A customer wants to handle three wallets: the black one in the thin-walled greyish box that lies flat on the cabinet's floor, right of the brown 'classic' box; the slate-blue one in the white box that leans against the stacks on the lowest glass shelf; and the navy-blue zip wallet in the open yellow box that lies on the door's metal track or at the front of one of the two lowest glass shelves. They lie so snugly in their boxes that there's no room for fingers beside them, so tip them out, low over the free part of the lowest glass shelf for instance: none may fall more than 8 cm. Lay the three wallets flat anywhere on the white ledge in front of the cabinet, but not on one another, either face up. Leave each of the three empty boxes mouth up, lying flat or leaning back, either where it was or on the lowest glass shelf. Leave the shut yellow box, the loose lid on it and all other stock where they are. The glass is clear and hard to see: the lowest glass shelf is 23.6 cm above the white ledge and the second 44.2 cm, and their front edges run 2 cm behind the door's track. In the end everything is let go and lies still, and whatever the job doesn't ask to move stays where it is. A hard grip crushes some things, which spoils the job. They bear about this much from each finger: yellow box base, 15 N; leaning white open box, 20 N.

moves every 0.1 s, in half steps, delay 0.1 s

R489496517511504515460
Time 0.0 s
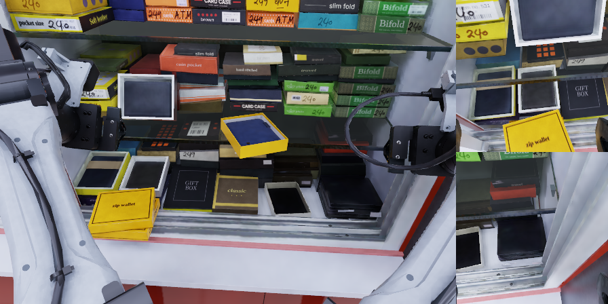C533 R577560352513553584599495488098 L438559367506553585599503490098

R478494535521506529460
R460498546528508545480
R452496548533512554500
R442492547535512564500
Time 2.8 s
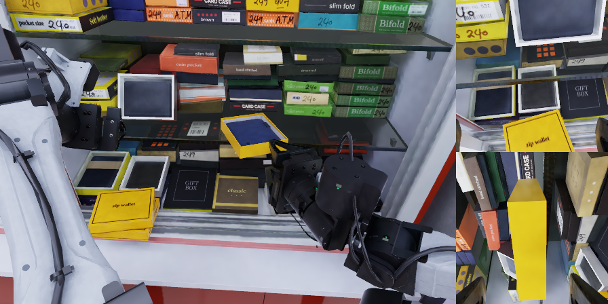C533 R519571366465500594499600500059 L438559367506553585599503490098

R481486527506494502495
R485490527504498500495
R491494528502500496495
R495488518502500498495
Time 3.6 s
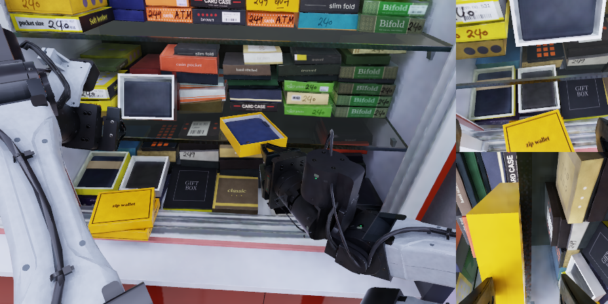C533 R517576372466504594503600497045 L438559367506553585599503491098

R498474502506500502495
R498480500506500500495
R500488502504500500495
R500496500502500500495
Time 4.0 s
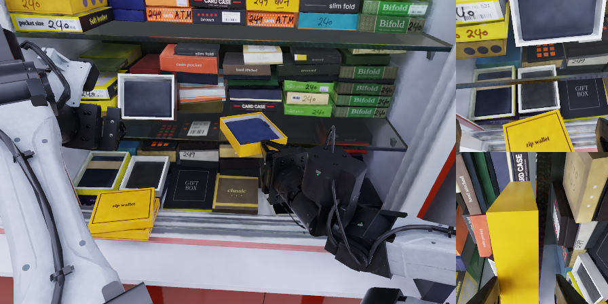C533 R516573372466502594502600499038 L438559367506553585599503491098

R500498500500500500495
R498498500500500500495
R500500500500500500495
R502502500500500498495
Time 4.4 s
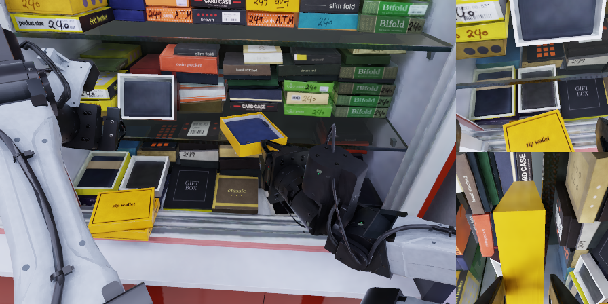C533 R516572372466501594501600500031 L438559367506553585599503491098

R502502500500500500495
R500502500500500500495
hold
R500504500
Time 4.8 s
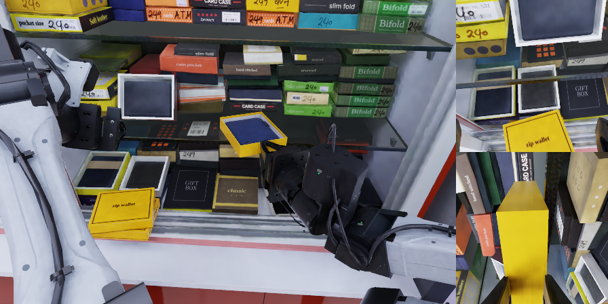C533 R516572372466500594501600500024 L438559367506553585599503491098

R500506500
R500506500
R500506500
R500506500
R500506500
R500492496502500498500
R500480494504500498500
R501466490506500500500
R501452488508500504500
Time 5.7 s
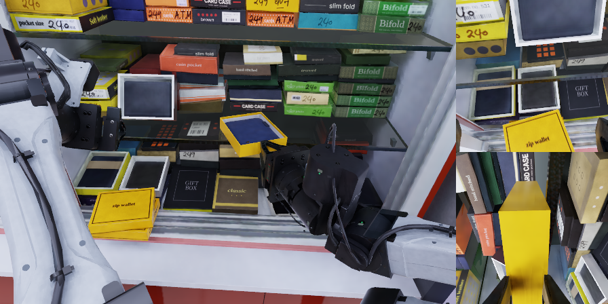C533 R516571372465500594502600501024 L438559367506553585599503491098

R501456490508500504500
R504472496
R504488498
R504492500
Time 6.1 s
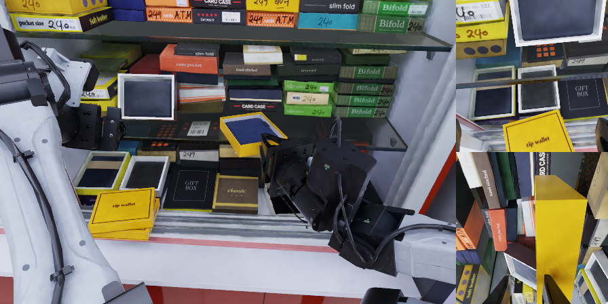C533 R516567371464496593500600504024 L438559367506553585599503491098

R504492500
R504492500
R504492500
R502492500
R502494498
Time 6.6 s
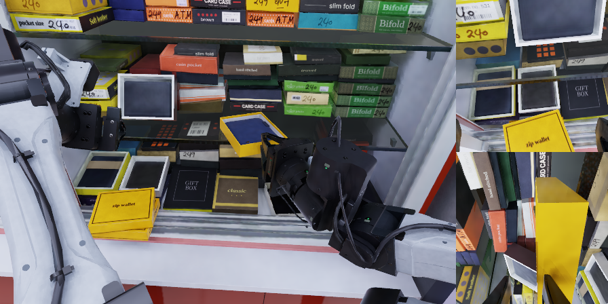C533 R516566371465496594500600504024 L438559367506553585599503491098

R500496498
hold
hold
hold
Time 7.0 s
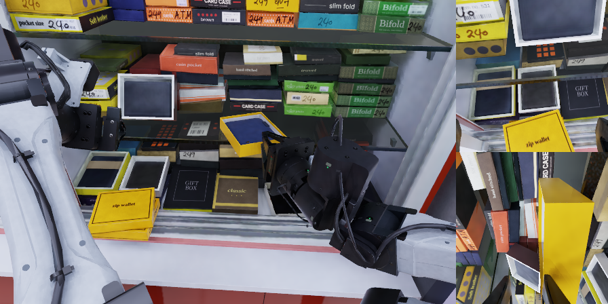C533 R516566371465496594500600504024 L438559367506553585599503491098

hold
R504522490496500498535
R511542479492500494535
R515548475492498496518
R517558479490498496500
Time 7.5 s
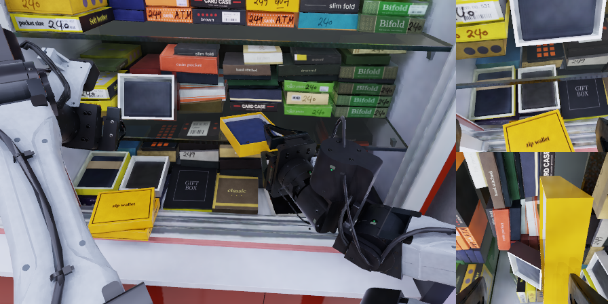C533 R517566368464495593499600505058 L438559367506553585599503491098

R510552491490500496500
R504542496492500498500
R500536500492500498500
R500532500492500498500
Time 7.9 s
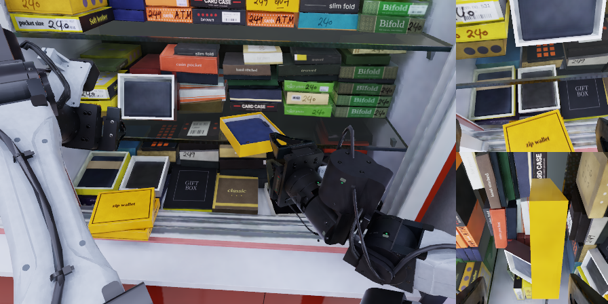C533 R519568366464496593500600504058 L438559367506553585599503491098

R500528500494500498500
R500526500494500500500
R500522500
R500514500
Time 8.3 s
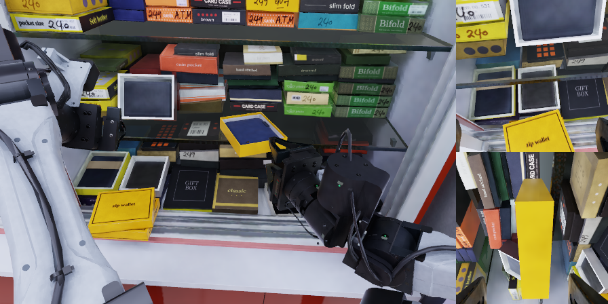C533 R519571366464498593501600502058 L438559367506553585599503491098

R500506500
hold
hold
hold
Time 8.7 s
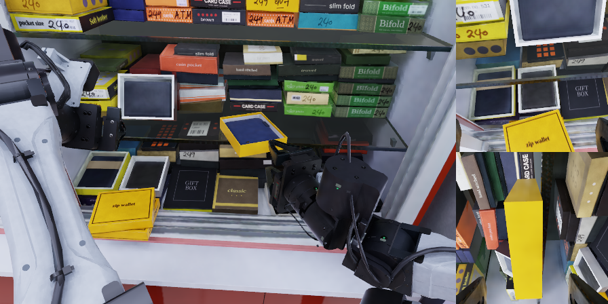C533 R519572366464499593500600501058 L438559367506553585599503491098

R496494504
R494490508502498500500
R489484515504498502500
R487474521508496504500
R483466527510496506495
R481460529512494509495
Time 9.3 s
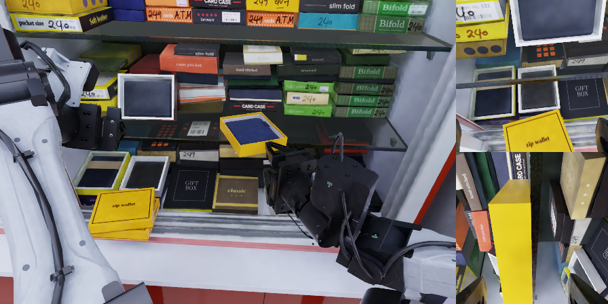C533 R518575369465502594503600499057 L438559367506553585599503491098

R483466529508496506495
R487472527506498502495
R489468517506498504495
R492466510508496504495
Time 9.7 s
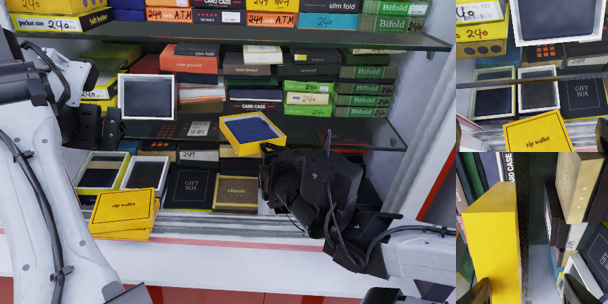C533 R516577373465504594505600497050 L438559367506553585599503491098

R494464506508496506495
R496464504508498506495
R496466504508498504495
R496466504508498504495
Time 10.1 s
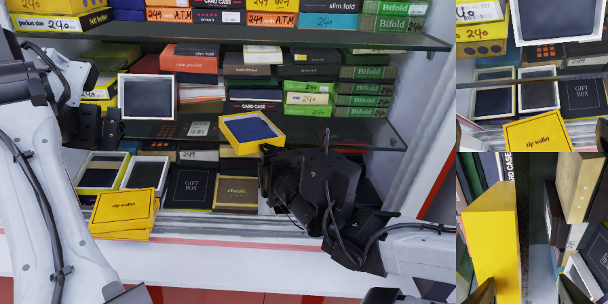C533 R516576374465504593504600497043 L438559367506553585599503491098

R496472504506498504495
R498482502504498502495
R498492500502500500495
R500500500502500498495
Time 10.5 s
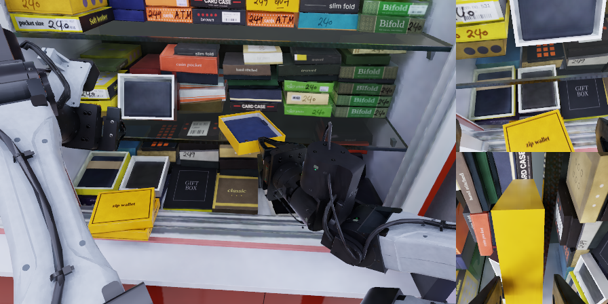C533 R515572374464501593502600500036 L438559367506553585599503491098

R500500500500500498495
R502502500500500498495
R500502500500500500495
R500502500500500500495
